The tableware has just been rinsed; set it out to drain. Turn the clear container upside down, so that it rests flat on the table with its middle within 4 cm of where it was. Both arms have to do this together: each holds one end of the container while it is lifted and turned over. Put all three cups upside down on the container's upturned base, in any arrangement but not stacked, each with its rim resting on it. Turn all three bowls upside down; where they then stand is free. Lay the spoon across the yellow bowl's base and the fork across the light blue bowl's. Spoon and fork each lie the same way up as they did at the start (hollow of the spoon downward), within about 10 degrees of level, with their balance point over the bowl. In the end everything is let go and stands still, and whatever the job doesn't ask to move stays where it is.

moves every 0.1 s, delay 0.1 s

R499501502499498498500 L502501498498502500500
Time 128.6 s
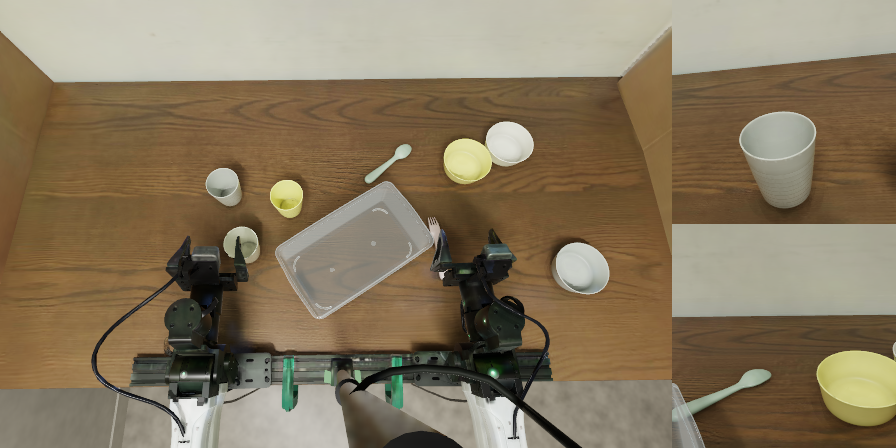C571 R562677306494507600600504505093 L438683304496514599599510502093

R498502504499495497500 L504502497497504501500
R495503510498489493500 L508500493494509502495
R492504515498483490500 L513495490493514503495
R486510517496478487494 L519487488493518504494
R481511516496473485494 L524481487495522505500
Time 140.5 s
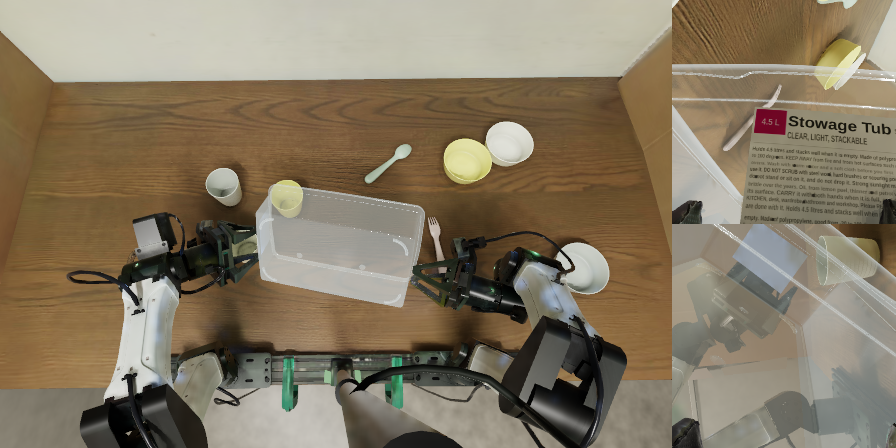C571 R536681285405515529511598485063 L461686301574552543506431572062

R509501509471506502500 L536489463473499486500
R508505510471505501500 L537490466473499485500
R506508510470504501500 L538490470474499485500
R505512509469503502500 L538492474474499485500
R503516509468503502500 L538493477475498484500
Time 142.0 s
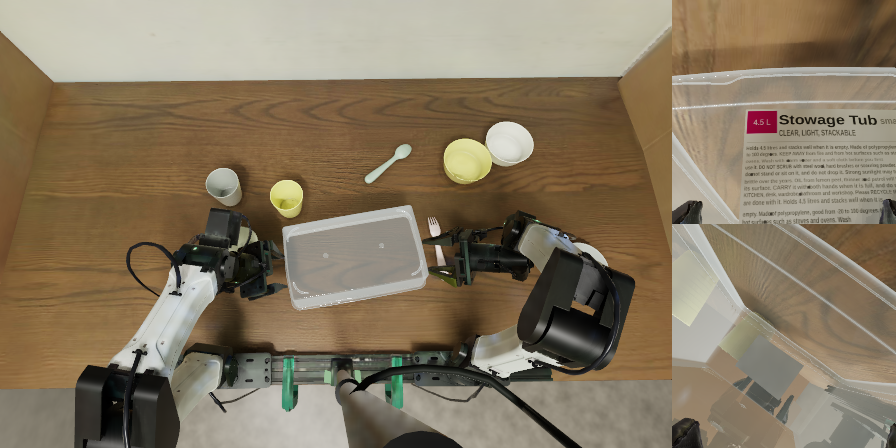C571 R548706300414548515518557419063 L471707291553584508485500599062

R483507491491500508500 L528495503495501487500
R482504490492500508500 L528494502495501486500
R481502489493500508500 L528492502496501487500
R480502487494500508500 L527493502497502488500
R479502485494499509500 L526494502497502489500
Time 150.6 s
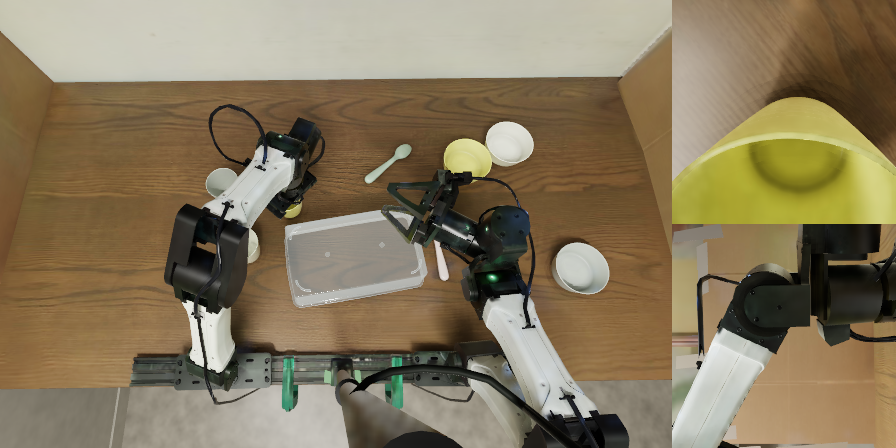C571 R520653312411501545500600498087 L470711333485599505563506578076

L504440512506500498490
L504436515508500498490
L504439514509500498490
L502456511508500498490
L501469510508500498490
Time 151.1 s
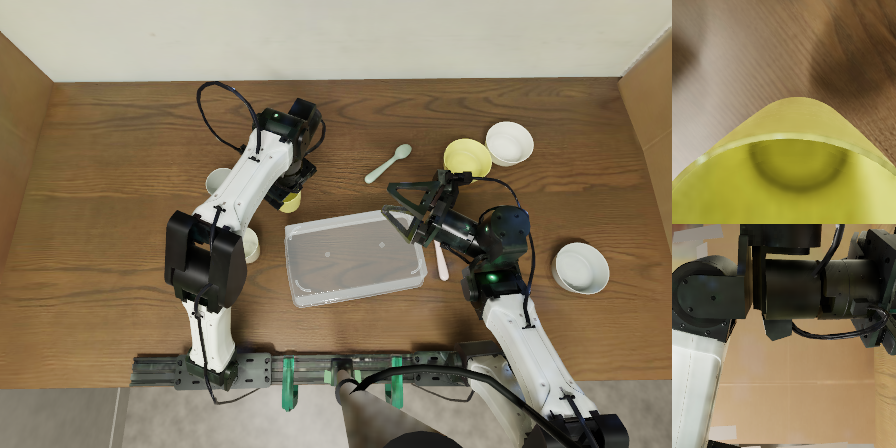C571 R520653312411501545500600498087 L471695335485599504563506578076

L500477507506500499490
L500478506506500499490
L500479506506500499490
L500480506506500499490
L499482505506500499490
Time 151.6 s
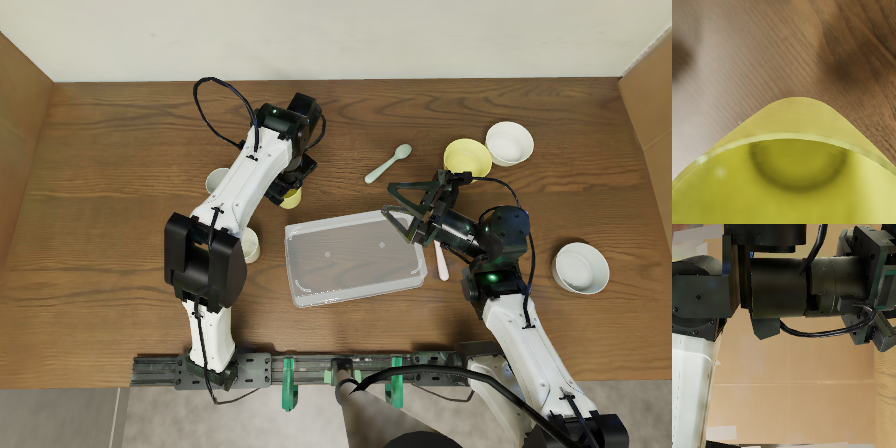C571 R520653312411501545500600498087 L471694336486599506563505578076

L499484503505500499490
L499487502504500500490
L499491502
L498497501
hold
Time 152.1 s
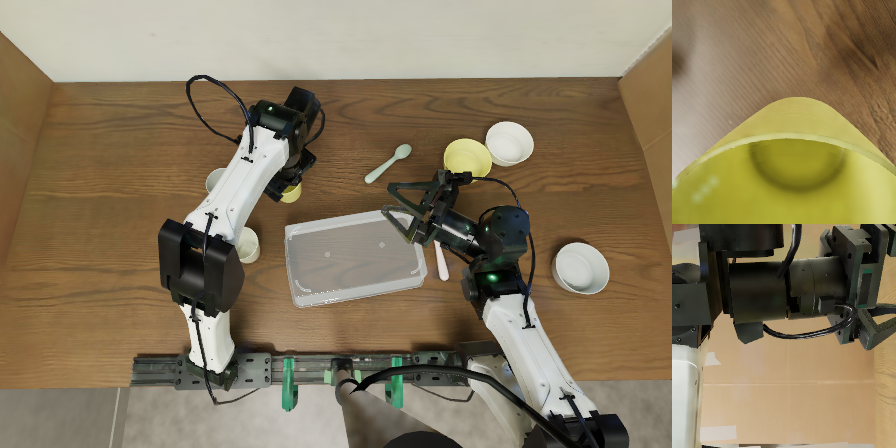C571 R520653312411501545500600498087 L471690337487599510563501578076

hold
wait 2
L501499498501501498490
L503497497502502495490
L506493492503505490490
L510492488504507485490
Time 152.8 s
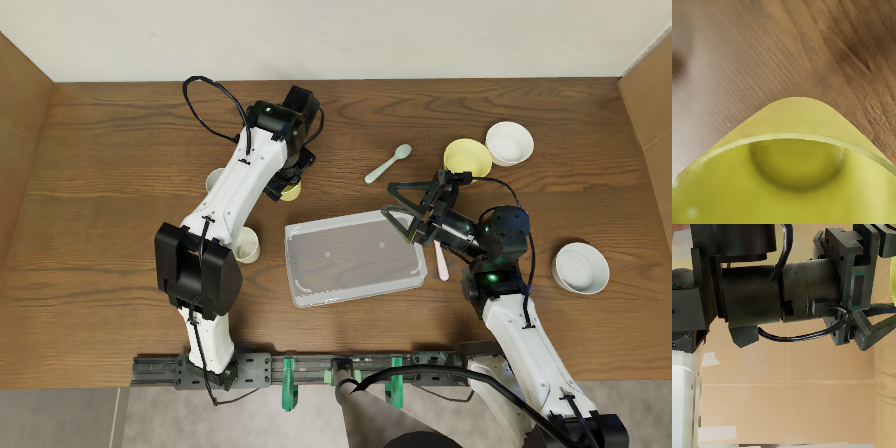C571 R520653312411501545500600498087 L472687337489598515564495576076

L512492484504509481490
L513492483504511479490
L514493482504512478490
L516494482504513477490
L517495481504513477490
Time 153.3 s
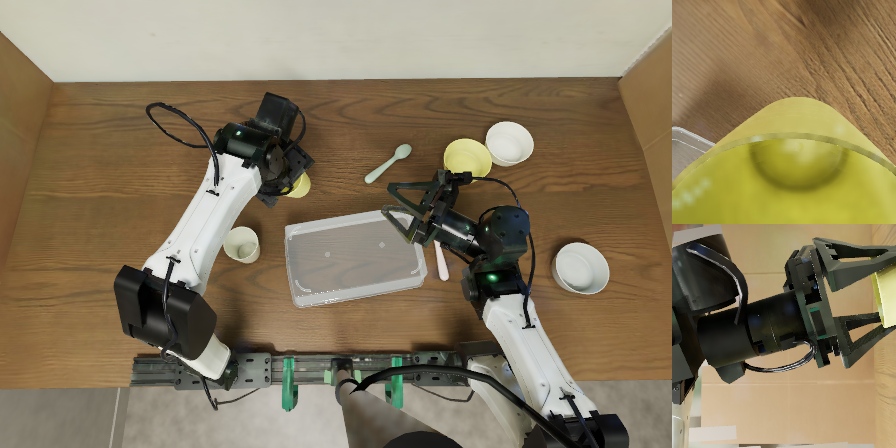C571 R520653312411501545500600498087 L476679333516594529568468566076

L518494481504513477490
L519493481504514476490
L519492482504514476490
L519492481504515476490
L520492481504515476490
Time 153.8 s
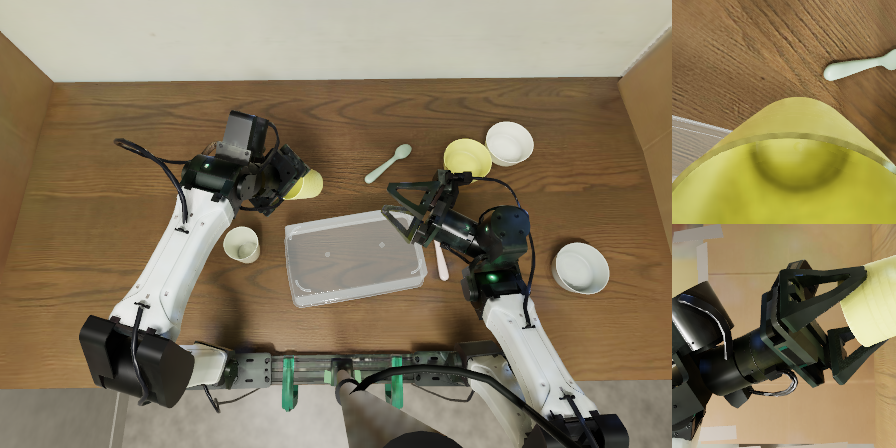C571 R520653312411501545500600498087 L480673329544581537564442551076

L520491480504515475490
L520490480505515475490
L520490479505515475490
L519489479504516475490
L519489478504516476490
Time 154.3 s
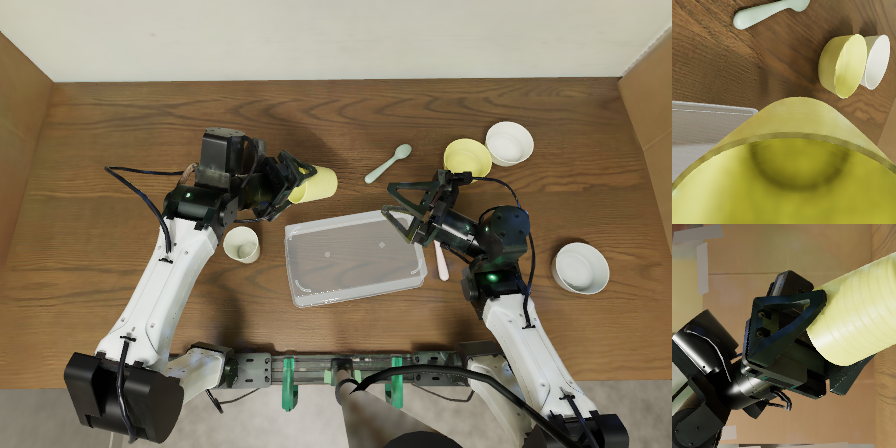C571 R520653312411501545500600498087 L486666325570559540550420532076

L518489478504516475490
L517489476503516475490
L516489475501515475490
L515490475500516476490
L514491474498516476490
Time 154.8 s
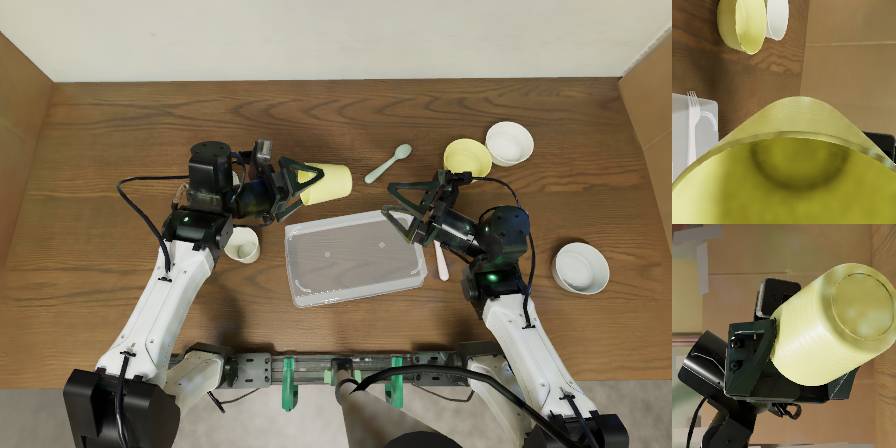C571 R520653312411501545500600498087 L492657321589529536529404506076

L512494475496516477490
L511497474494516479490
L509504477489514484490
L507512482485512489490
L505521489482509495490
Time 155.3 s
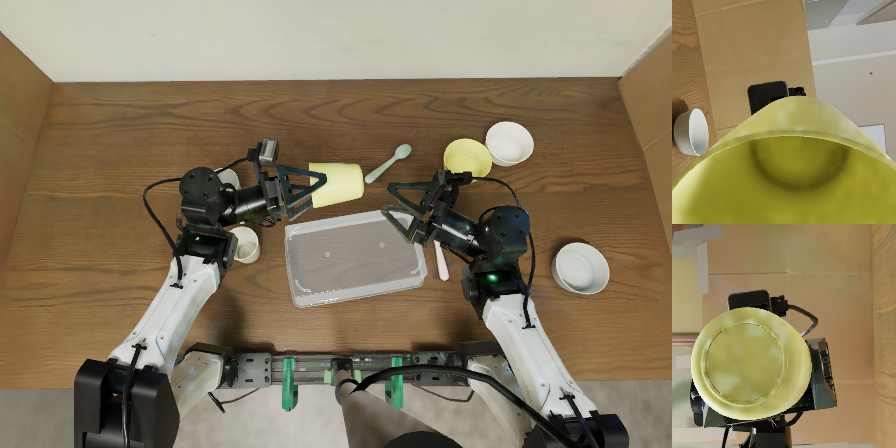C571 R520653312411501545500600498087 L495647315597499525502401487076

L504523493483507498490
L503521494487505500490
L503520495490505501490
L503519496492505501490
L503518496493505501490
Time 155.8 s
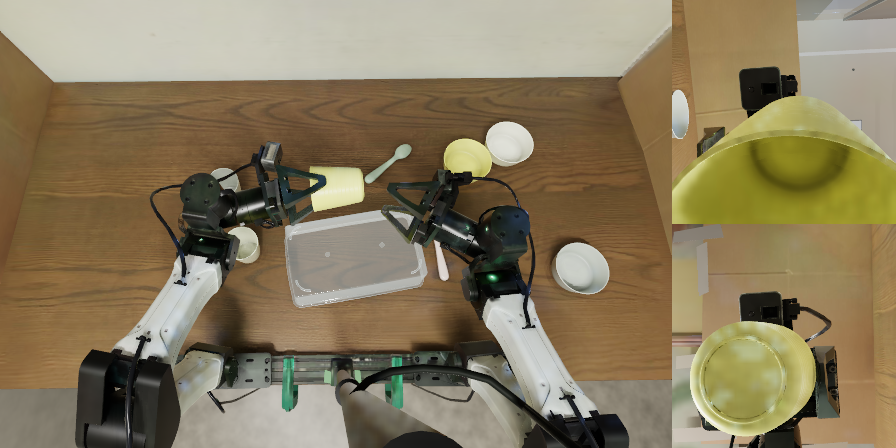C571 R520653312411501545500600498087 L495649314597499523500400497076

L502515496494504501490
L501509497496502500490
L501504498
L501502500
hold
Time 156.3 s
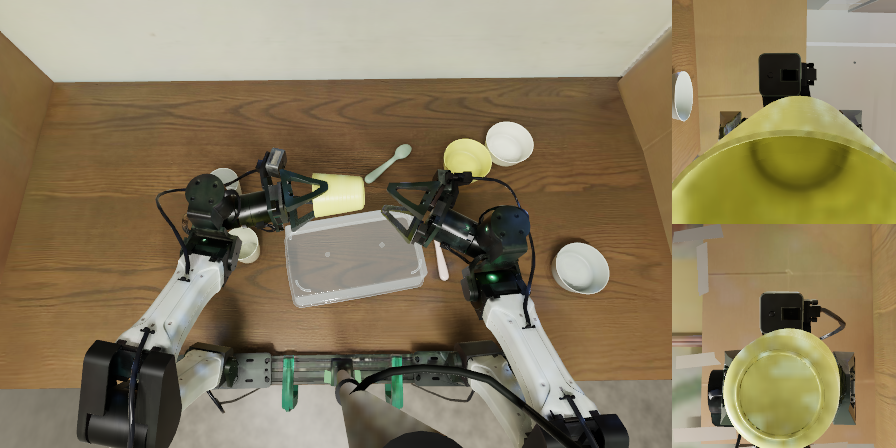C571 R520653312411501545500600498087 L496653313598501520500400503076

hold
hold
hold
R493499501500500499500
R486499502500499497500
R476498503501499495500
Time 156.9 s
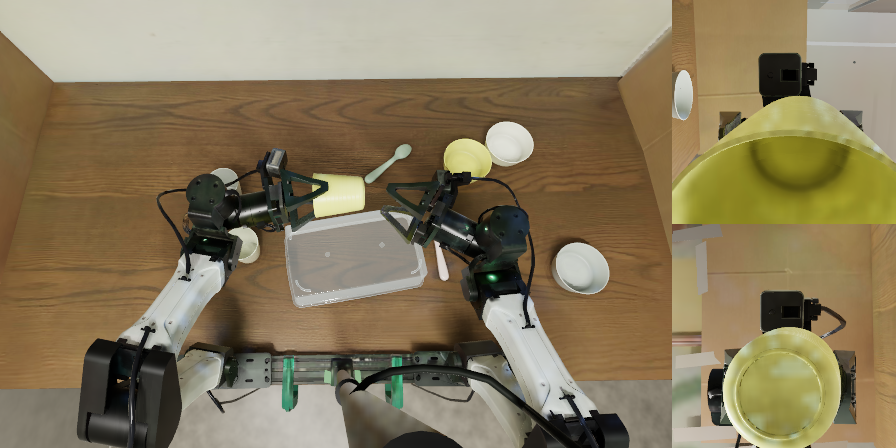C571 R518654311410503543501600494087 L496653313598501520500400503076

R470491506504500494500
R469487507507502496500
R471488508507504497500
R478491508506505498500
R483490509506505499500
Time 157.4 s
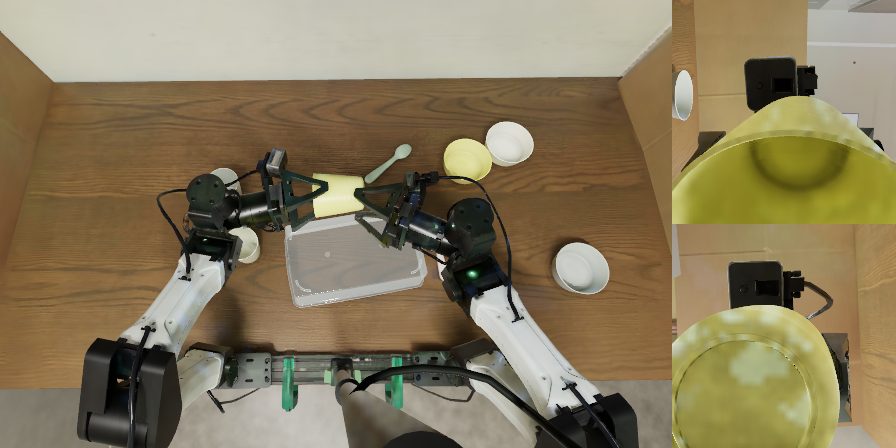C571 R505655310409508540506600494087 L496653313598501520500400503076

R491490509505504500500
R495490507504503500500
R498490506504503500460
R498490505504502500460
R498497504502502499460 L500497499
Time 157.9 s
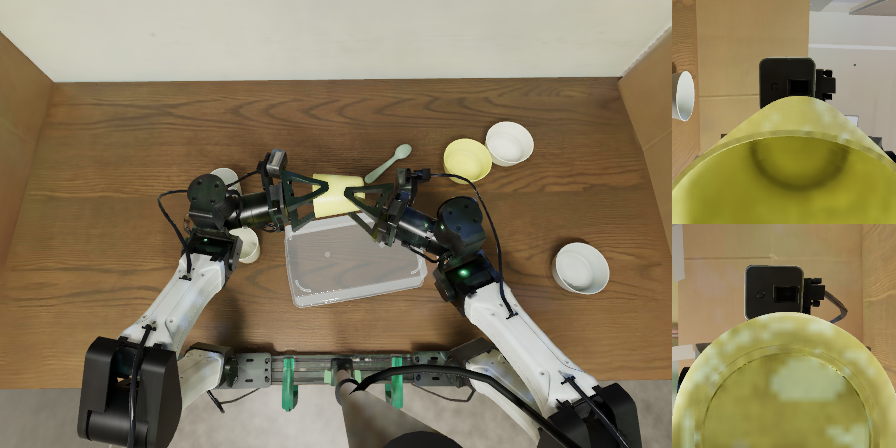C571 R503653312409506542506600497062 L496654314598501520500400504076

R498499503501502499460 L500496499
R498499503501502499460 L500496499
R499499503501501499460 L500496499
R499499502 L500496498
R499499502 L500496498
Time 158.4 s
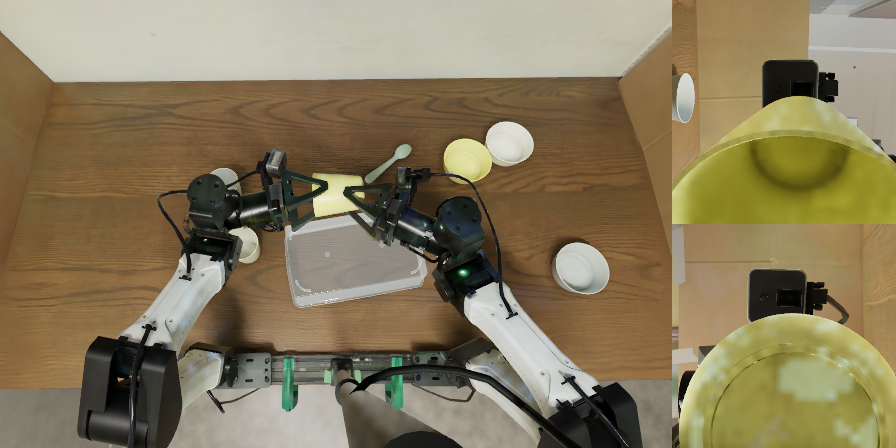C571 R503653312410507543506600497062 L496654314598501521500400504076

L500497497502501500517
L500497497502502500517
L500497497502502500515
R501495498
R501495498 L499498502
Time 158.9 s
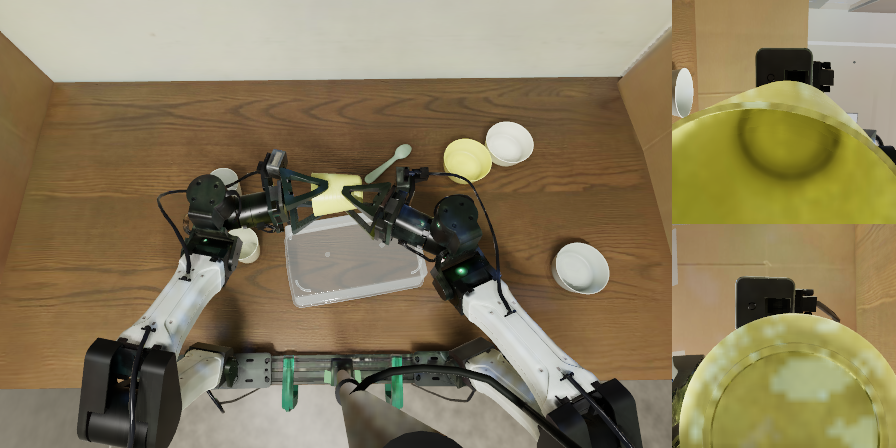C571 R502654313410508544508600498062 L496654313598501519500400504092

R501495498 L498498502
R501495498 L491499503502499502500
R500495498 L484499502502499503500
R503496498500500500490 L471499502503499507500
R507497498500500498490 L461500502505499510500
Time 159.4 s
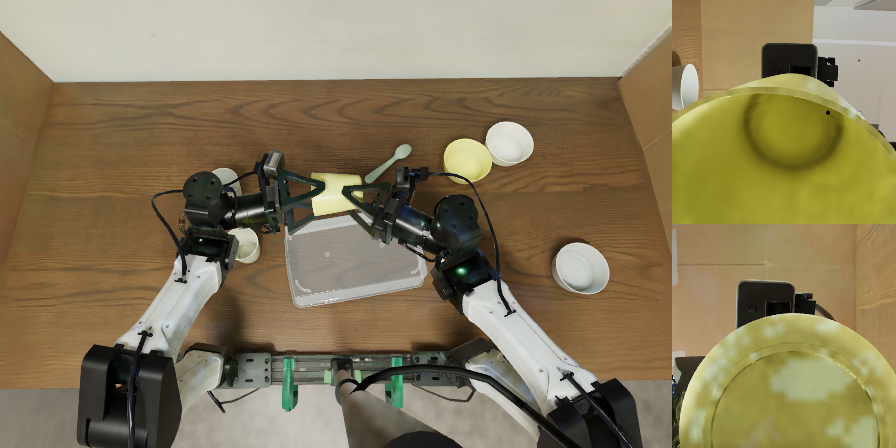C571 R502654313410508544508600498062 L492655313598506519504401510092

R507497498 L467497501512501509500
R506500497502499491490 L472498499521504513500
R503504495503499484490 L474506499521505517500
R499505493506499479490 L474514504527505521500
R494503494509499477490 L475523508528505525500
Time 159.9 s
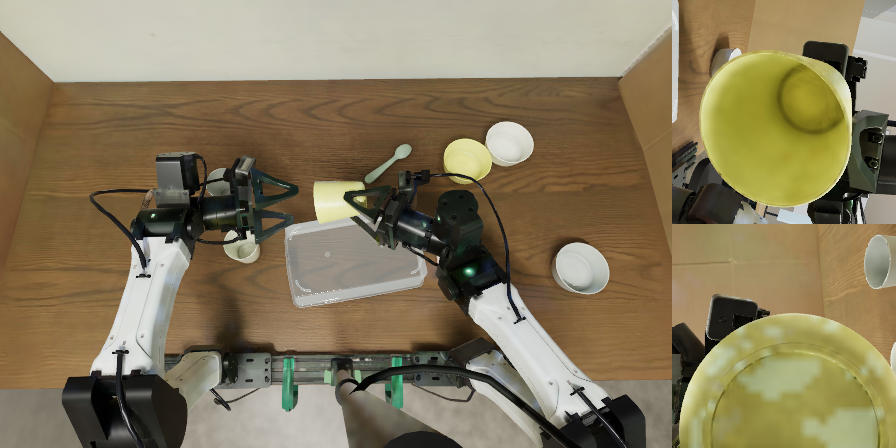C571 R504658310412525541523597490062 L480655309596523517520403516092

R490505494510499475490 L476529508525504528500
R491508496510500474490 L475532507519504529500
R492512499509501473490 L473535506512502529500
R492516501508502472490 L472537505508501528500
R493518501507502472490 L472537503505500528500
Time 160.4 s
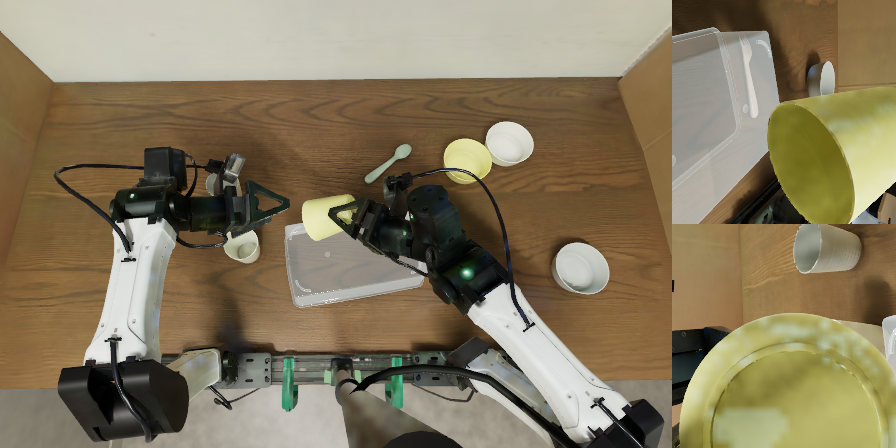C571 R499661304423551539554584497062 L472663310585548521551414491092

R494517501506503472490 L472535501503500528500
R495517502506503472490 L471534500502499528500
R495517502506503472490 L470532498502499529500
R495517501506503472490 L470531496502498529500
R495517501506503472490 L471532495502498529500
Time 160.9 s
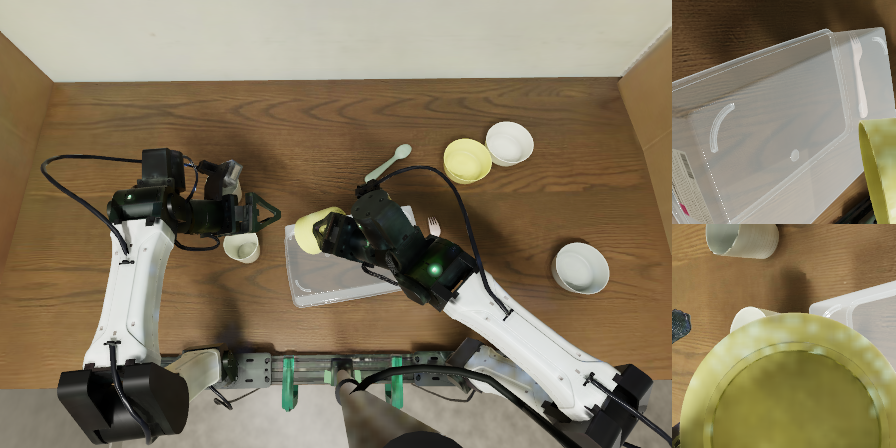C571 R494668301445574539580559501062 L463673310565572525576436487092

R495516501506503472490 L471535493501498528500
R496516501505503472490 L472539490499498528500
R496516501505503472490 L471540490498498528500
R495515501506504473490 L470538490498498529500
R494514501506504474490 L469538490498498529500
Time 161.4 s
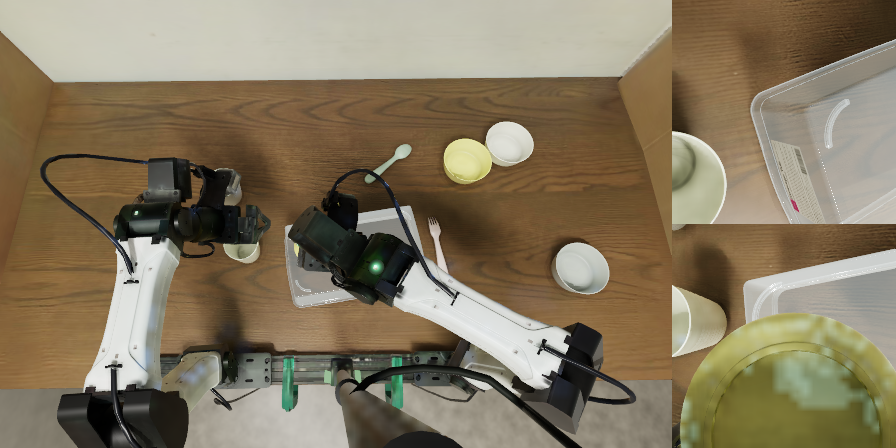C571 R490674297475588540597525505062 L455681310538587532592465483092

R495513501506504476490 L470537489498497528500
R498509504505505484490 L475530489497497521500
R500506505505505490490 L479528490496497517500
R502503504504504493490 L483528492497497514500
R501504502503503493490 L487528491496498512500
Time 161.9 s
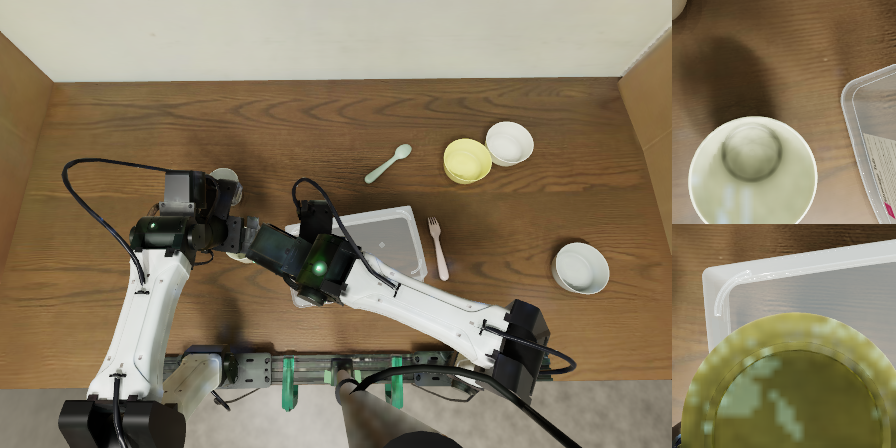C571 R488677296494590543600505504062 L449688309517592536598488483092

R501506501503502494490 L488526489495498511500
R501506501502502494490 L489523490496498509500
R502505501502502495490 L490522491496498508500
R502505502502502496490 L492522490496498506500
R502505502502502497490 L493522490496498506500
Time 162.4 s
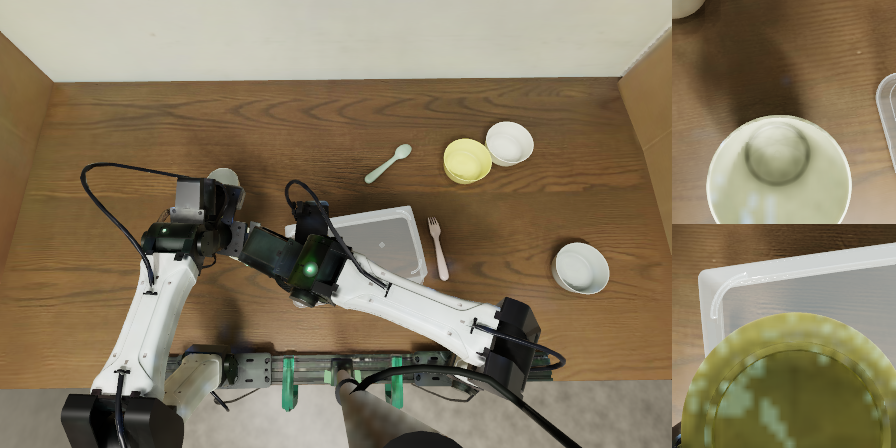C571 R488677296497590544600502504062 L447693309510593536598496483092

R503505501502502497490 L493521490495498505500
R502505501501502497490 L494518490495497504500
R502504500 L494515491495497503500
R502503500 L494515490495497503500
L495514491495498503500
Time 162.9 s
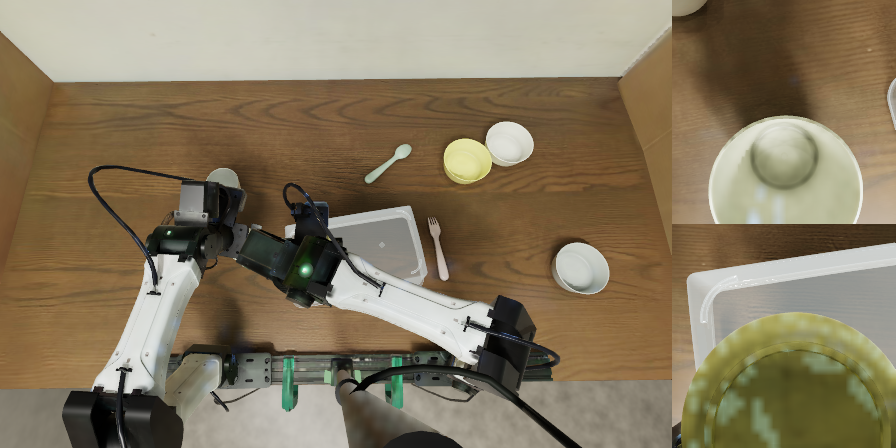C571 R488679297500589545600499502062 L447695309508593536598498483092

L495515491495498503500
L495514491495498503500
L496512492496498502500
L497508495497498501500
L498505497
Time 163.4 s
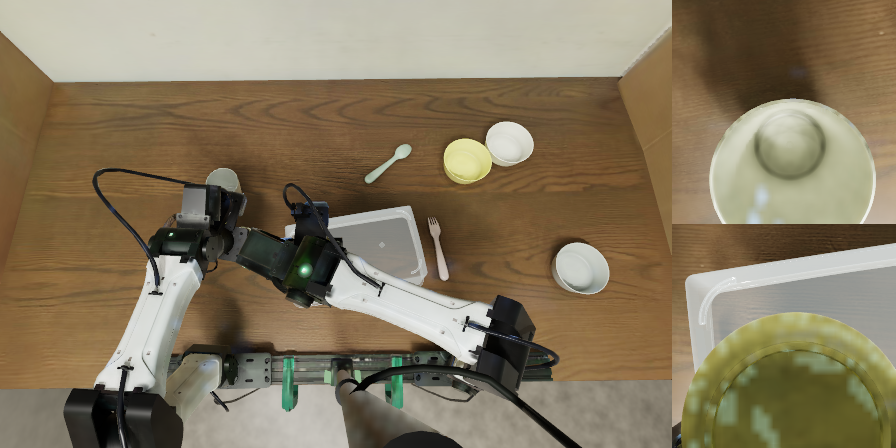C571 R488679297500589546600499501062 L446698307506594534599500483092

L499502499
L500502499
hold
hold
hold
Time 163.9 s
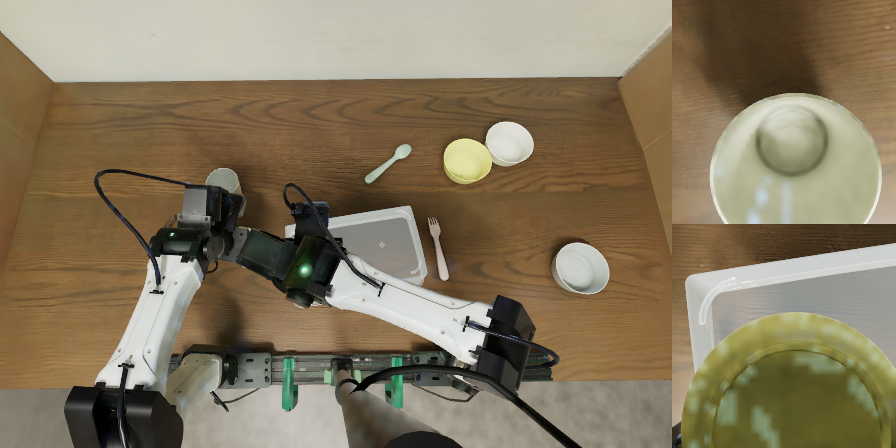C571 R488679297500589546600499501062 L446698307505594533599500485092

hold
R501505499 L501508498498500500500
R501509498499500499490 L502516496496500501500
R503518496497499498490 L503526497497500501500
R504526495496499497490 L502532498
R504527495496499497490 L501528498
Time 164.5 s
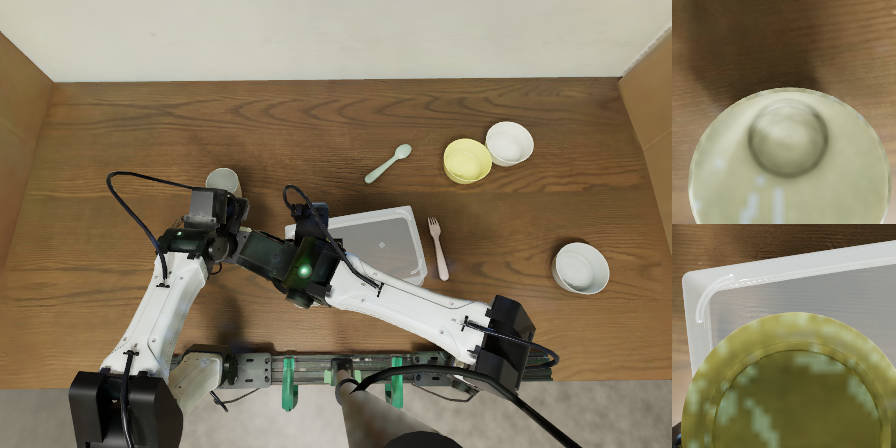C571 R489681296501589545600498502062 L446706306505595531599500485092

R502525496497499498490 L500523497
R501521497 L500512500
R502519497497499499490 L500505500
R501515497497499499517 L500501501500500500460
R501511497498499499517 L500500502500500500460
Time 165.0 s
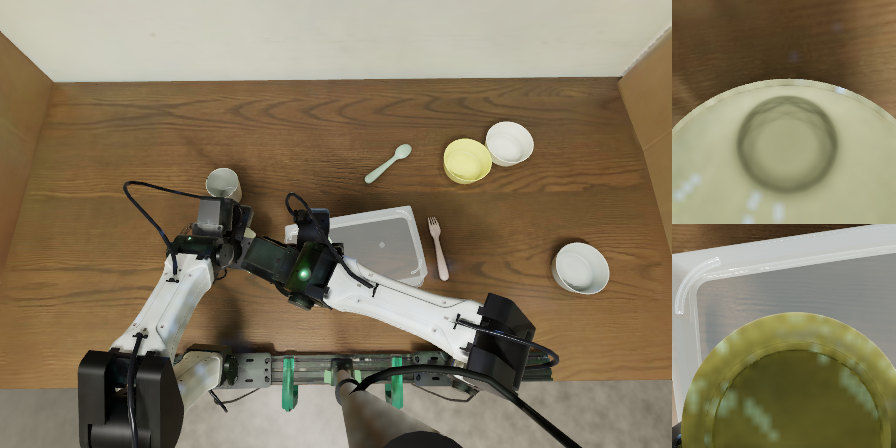C571 R489686296502590544600497502063 L446712305505596529599500485075

R501510498498499499515 L500500502500500500460
R501509498 L501500502500500500460
R501509498 L500500502500500500460
R501507498
R500497499
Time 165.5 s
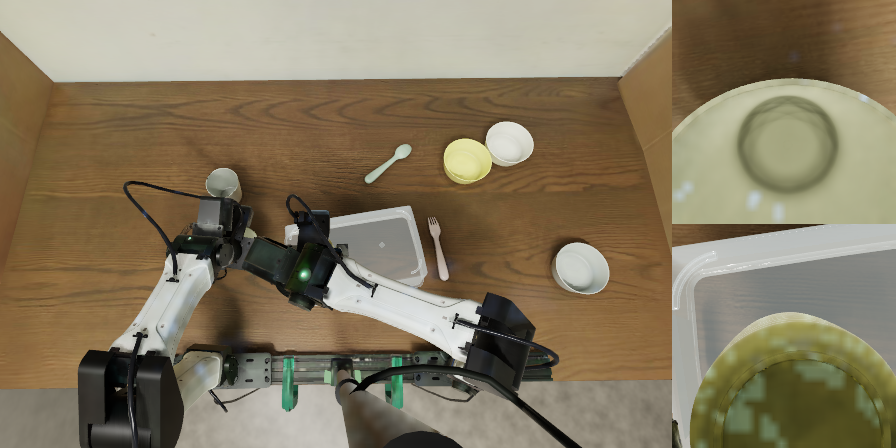C571 R490687295502590544600497502078 L446712305505596529599500485075

R500487500 L500500502
R498473502 L501488503501500500490
R494460506 L501476504
R492462507 L501463507503500500490
R493472506 L501455515507501499490
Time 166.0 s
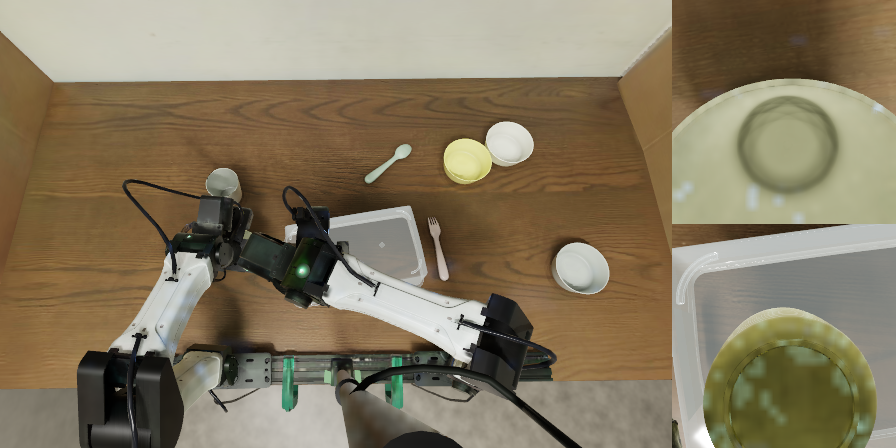C571 R489679295502590543600496503078 L446710302504597523599499485075

R496481505 L502453518510501499490
R497485504 L502458515509501499490
R497487504 L501468511507501499490
R497490504 L501471511507501499490
R498493503 L501472510507501499490
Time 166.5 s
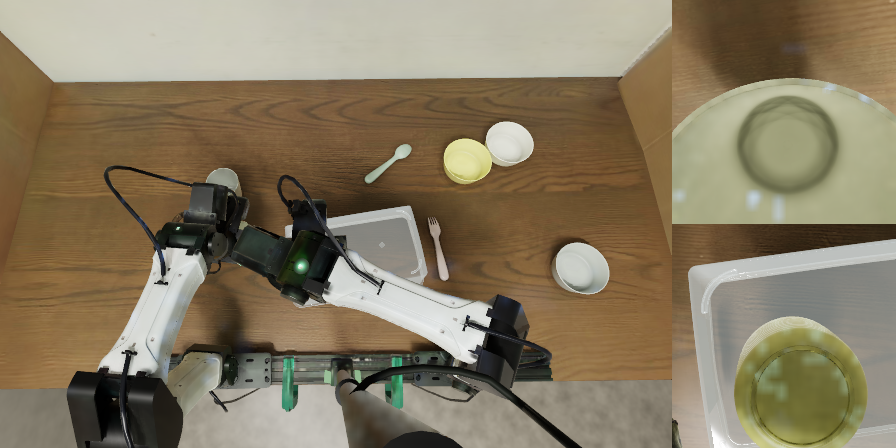C571 R488675296502590543600497503078 L446700305504596526599499485075

R499494503 L501472510507501499490
R499494503 L501472510507501499490
R499494503 L502473509507501499490
R499494503 L502473509507501499490
R500497502 L501473508507501499490
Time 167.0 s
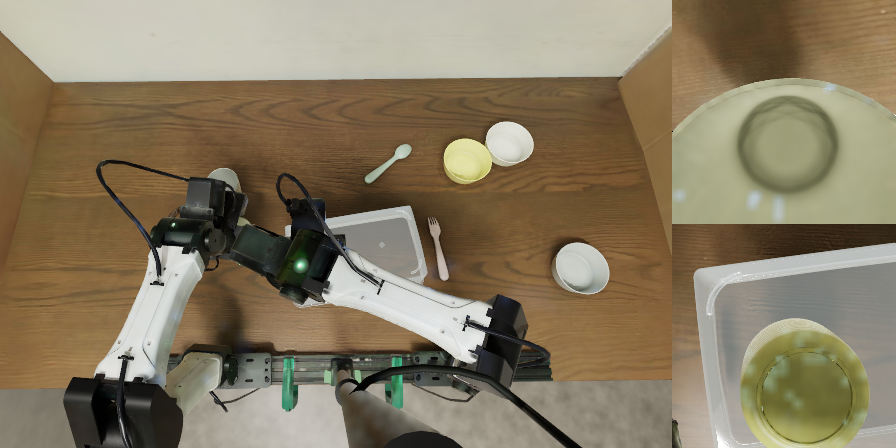C571 R488674296501590543600497503078 L446696305505596527599499485075

R500498502 L501476508507501499490
R501500502 L501479508507501499490
L501481507506501499490
L501482507506501499490
L501482507506501499490
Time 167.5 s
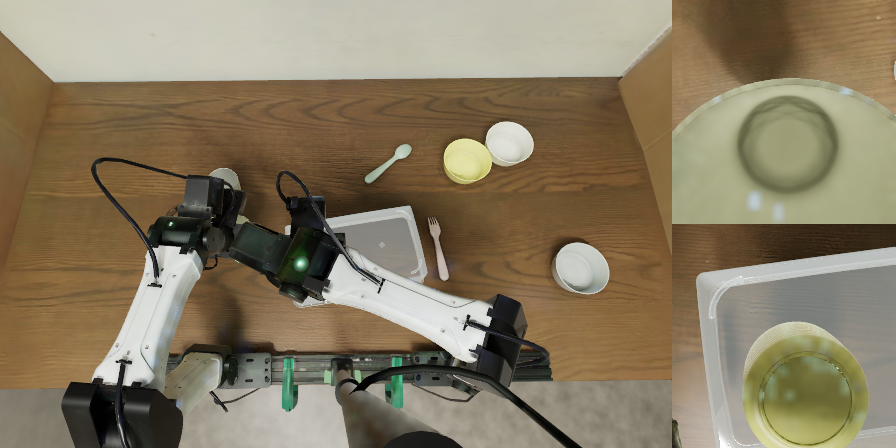C571 R488673296501590543600497503078 L446694306505596528599500485075

L501482507506501499490
L501485505505501500490
L501492503
L500497501
hold
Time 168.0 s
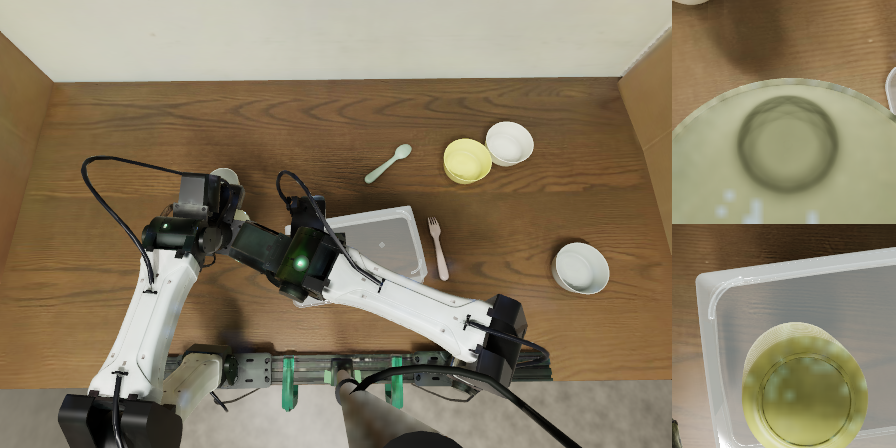C571 R488673296501590543600497503078 L447690308505594533599500485075

hold
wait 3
R502499500500501502500 L502498501500499497490
R504498501500501505500 L504496503501498495490
R509495503500501511500 L510491507502497490490
R514491504500500518500 L514487509503495485490
